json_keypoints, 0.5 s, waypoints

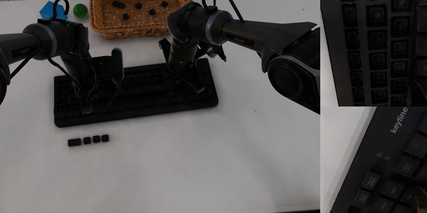R 394 -66 34, 1 0 -100, -89 -45 -1, 3. L 373 160 38, -1 1 -100, -100 -5 1, 14. Camera 7 26 684, 44 -5 -90, -11 -99 0
{"right": {"points": [392.7, -66.8, 154.0, 404.7, -61.2, 34.2, 384.1, -71.6, 33.9]}, "left": {"points": [375.0, 158.7, 157.5, 356.6, 158.9, 37.8, 390.1, 160.4, 37.3]}}

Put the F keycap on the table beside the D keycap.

{"right": {"points": [392.1, -69.5, 124.7, 404.1, -63.1, 4.9, 383.2, -73.7, 4.5]}, "left": {"points": [375.6, 157.7, 178.5, 364.1, 158.6, 58.6, 384.0, 159.6, 58.4]}}
